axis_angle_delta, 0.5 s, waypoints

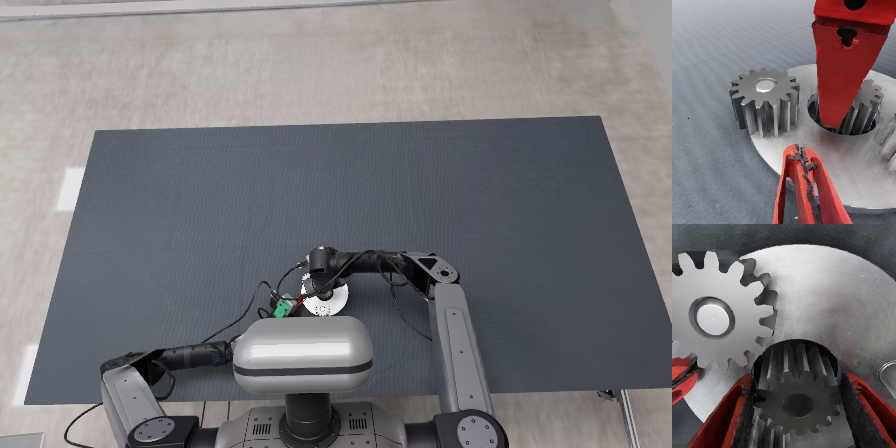R 374 -10 26, 0 1 -100, 33 -94 -1, 42. L 359 54 15, 66 -68 -31, -72 -69 -2, 0. Camera 74 -44 1205, 40 0 -92, -3 -100 -1

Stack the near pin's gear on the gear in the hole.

right position: 0.0 0.2 0.0; rotation: 0.32 -0.81 0.50 0.2; gripper: 5.5
left position: -0.4 0.3 -1.1; rotation: 0.20 0.94 0.28 2.1
